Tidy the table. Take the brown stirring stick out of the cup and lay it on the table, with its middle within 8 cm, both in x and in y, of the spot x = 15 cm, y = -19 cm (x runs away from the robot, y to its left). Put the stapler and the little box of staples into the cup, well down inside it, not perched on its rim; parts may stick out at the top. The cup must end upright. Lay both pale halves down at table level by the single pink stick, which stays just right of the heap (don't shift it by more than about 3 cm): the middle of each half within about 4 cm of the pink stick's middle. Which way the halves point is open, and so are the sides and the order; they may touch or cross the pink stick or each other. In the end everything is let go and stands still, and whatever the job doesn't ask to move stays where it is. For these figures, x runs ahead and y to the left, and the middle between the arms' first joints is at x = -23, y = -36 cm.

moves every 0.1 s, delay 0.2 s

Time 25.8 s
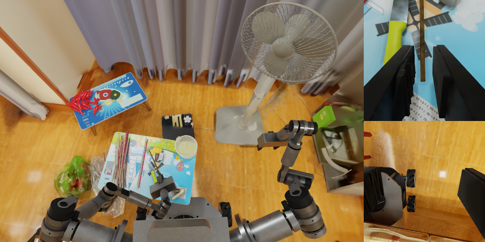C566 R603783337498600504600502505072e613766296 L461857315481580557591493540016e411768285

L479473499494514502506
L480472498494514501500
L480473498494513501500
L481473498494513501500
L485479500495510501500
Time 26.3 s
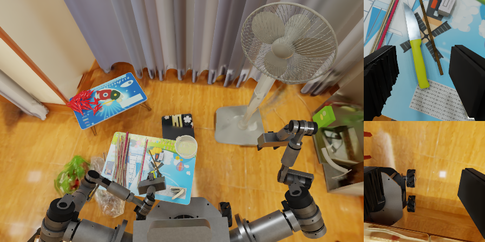C566 R603783337498600504600502505072e613766296 L452842313494586550599498516048e392762297

L489485501497507501500
L495492500499503500500
L499498501e496502496
L500500500e498503496
hold
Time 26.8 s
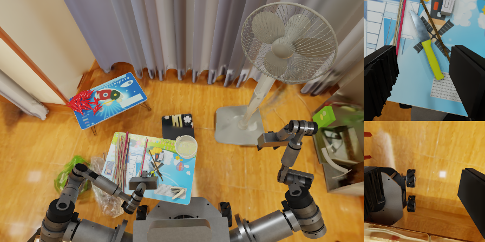C566 R603783337498600504600502505072e613766296 L446833312499589545600500503048e381755302

hold
hold
R498502502500498500500e499500500
R490506506501494500500e496502499
R480512511501488500500e493503498
R469519515501482499500e490504498
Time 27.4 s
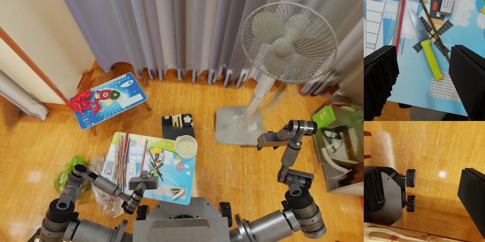C566 R602784338498600504600502509072e611766296 L446833312499589545600500503048e380756302

R457525516502477500500e486506497
R445531515502473501500e484507495
R434535511502471502500e482507495
R423540504502468503500e481507494
R416544494502467504500e480507493
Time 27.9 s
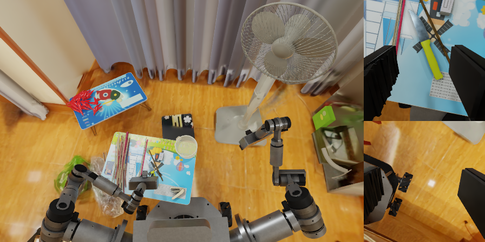C566 R580797346495600506588501547072e606769294 L446833312499589545600500503048e380756302

R412547483502467505500e480507493
R411549472501467506500e480506493
R415549462501469506500e480505493
R421548454501471506500e481504493
R430547449501473506500e482504493
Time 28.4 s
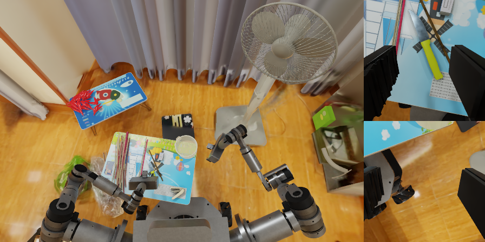C566 R528825335480598503537505593072e595773289 L446833312499589545600500503048e380756302

R440545447501475505500e483503493
R451543448502478504500e485502495
R461539452502481504500e487502495
R471534458502484504500e489501495
R479528466502487503500e491501496
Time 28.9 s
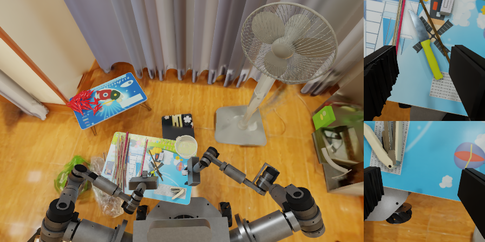C566 R498849307471595494492504600072e586774286 L446833312499589545600500503048e380756302

R486523473502490502500e492500497
R490516482502493501500e494500498
R495509490501496500500e496500499
R498503496e499500500
hold
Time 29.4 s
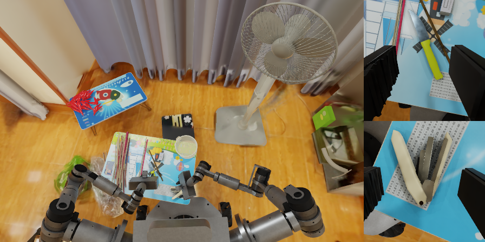C566 R490860295468594492475500597072e583775284 L446833312499589545600500503048e380756302

hold
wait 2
R497504501500498500500
R494509501500495500500
R494510500500495500500
R494510499500496500500
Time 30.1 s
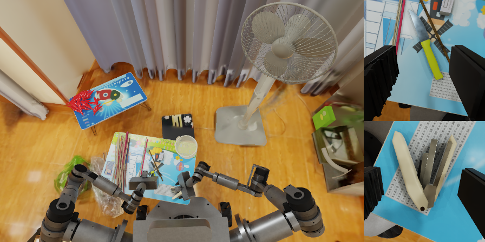C566 R489862294468594491472500596072e581774284 L446833312499589545600500503048e380756302

R495511499
R495511499
R496511498e493498503
R496511498e494497503
R498506500500500500495
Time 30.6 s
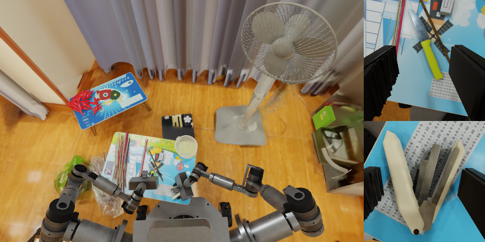C566 R486868294469594489468500595072e575773284 L446833312499589545600500503048e380756302

R499501499500500500495
R500500500500500500491
R500500500500500500491
R500500500500500500491
R500500500500500500491
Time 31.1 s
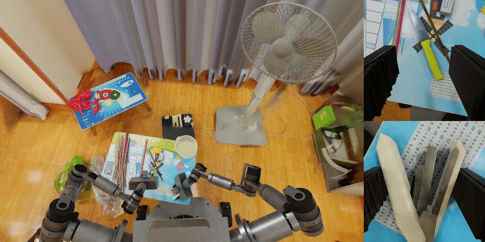C566 R485870293469594489468500595061e574773284 L446833312499589545600500503048e380756302

R500500500500500500491
R500500500500500500491
R500500500500500500491
R500500500500500500491
R500500500500500500491
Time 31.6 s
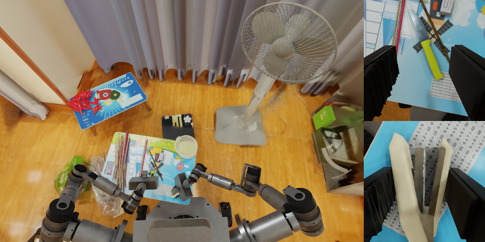C566 R485870293469594489468500595044e574773284 L446833312499589545600500503048e380756302

R500500500500500500491
R500500500500500500491
R500500500500500500495
R500500500500500500495
R500485500500500500495
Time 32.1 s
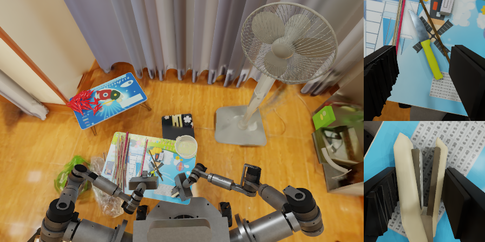C566 R485870293468594489468500595039e574773285 L446833312499589545600500503048e380756302

R500471501500500500505
R502459510501507501500
R504450517501515501500
R503447519501517502500
R504449521501517502500e514494516
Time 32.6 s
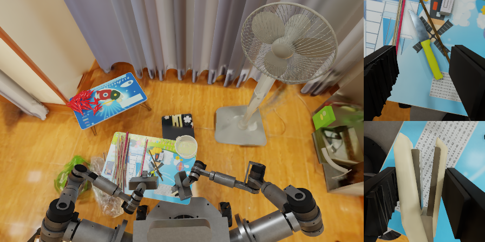C566 R485852296467594493479500598039e579772289 L446833312499589545600500503048e380756302

R503459518501513501500e508493515
R503470514501509501500
R500484507500505501500
R500497502
hold
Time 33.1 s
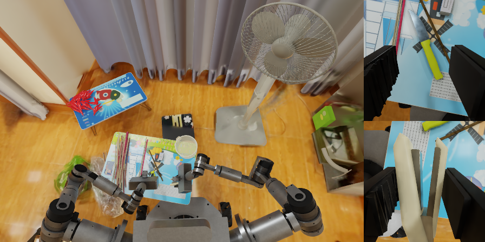C566 R487833304464593501501499600039e584770294 L446833312499589545600500503048e380756302

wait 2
R500503513500506500500e499499502
R504510547500520500500e498494509
R512515584500534500500e497489518
R522516606501542501500e496485523
R530512608502543502500e496483523
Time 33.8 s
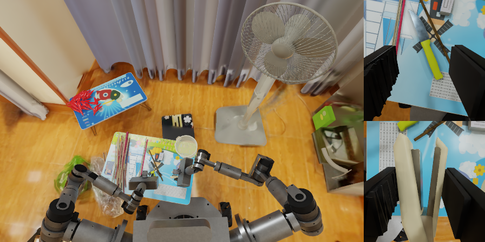C566 R488837318465593509523500597039e584769297 L446833312499589545600500503048e380756302

R532507590502536503500e496485519
R522502556502522503500e498491511
R509500521501508501500e499496504
R502499503
hold
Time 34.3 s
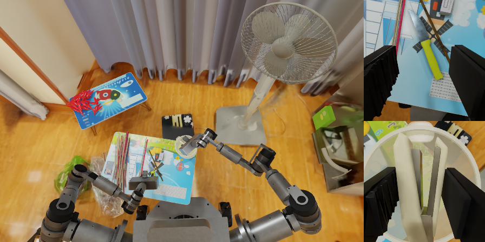C566 R501841363474592531575499566039e582762306 L446833312499589545600500503048e380756302

hold
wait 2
R500506499
R498511498
R498512498499499499500
R499512498
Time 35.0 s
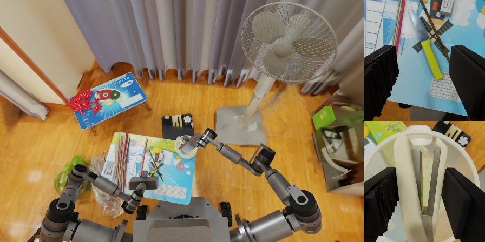C566 R500843363474591531576499565039e581762306 L446833312499589545600500503048e380756302

R499511499
R499512500
R499513500
R500512500
R500512500
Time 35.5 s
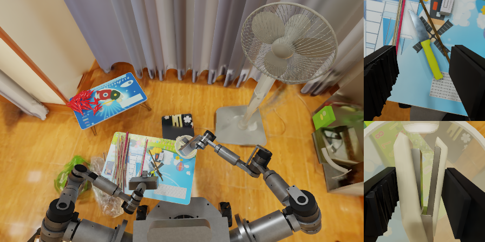C566 R500850363475592530575499566039e578763304 L446833312499589545600500503048e380756302

R499512501
R499512501
R499512500e491502493
R499512500e490502493
R499512499
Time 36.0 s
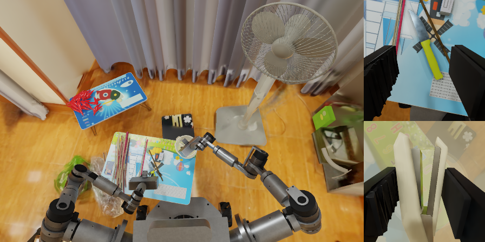C566 R499856363474592530575499566039e575763303 L446833312499589545600500503048e380756302

R500512500
R499512500
R499506500500500500514
R499500500500500500507
hold
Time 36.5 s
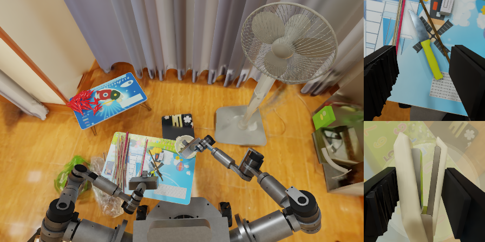C566 R499862363475592530575499566044e569762300 L446833312499589545600500503048e380756302

hold
hold
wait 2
R501490499
R502479499
R501474499
